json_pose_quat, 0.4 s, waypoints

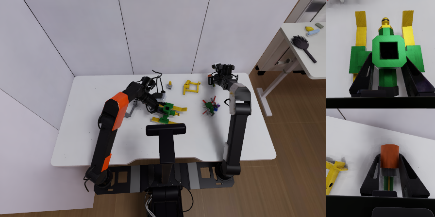R 574 -340 29, 73 17 -66, 20 -98 -3, 28. L 312 -26 77, -27 -76 -59, -95 32 1, 40. Camera -144 24 921, 49 -3 -87, -5 -100 1
{"right": {"position": [0.574, -0.340, 0.029], "rotation": [0.057, -0.906, -0.087, -0.409], "gripper": 0.028}, "left": {"position": [0.312, -0.026, 0.077], "rotation": [0.370, 0.522, -0.724, 0.258], "gripper": 0.040}}

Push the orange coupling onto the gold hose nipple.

{"right": {"position": [0.578, -0.342, 0.054], "rotation": [0.056, -0.900, -0.087, -0.424], "gripper": 0.000}, "left": {"rotation": [0.370, 0.521, -0.724, 0.258], "gripper": 0.000}}
